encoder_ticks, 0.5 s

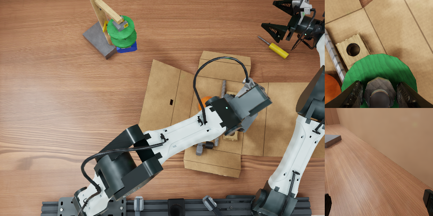R joints -22 153 128 -21 -79 -46, 594 -319 115, 50 86 -10, 86 -50 0, 94. L joints -61 120 93 -31 -8 -21, 281 -195 84, 38 -35 -86, -62 -78 4, 29. Camera 20 2 890, 32 4 -95, -1 -100 -5
1799,3787,3500,1812,1145,1527,94,1348,3419,3102,1696,1956,1814,29

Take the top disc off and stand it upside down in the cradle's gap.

1799,3787,3500,1812,1145,1527,95,1351,3438,3077,1730,1941,1820,0
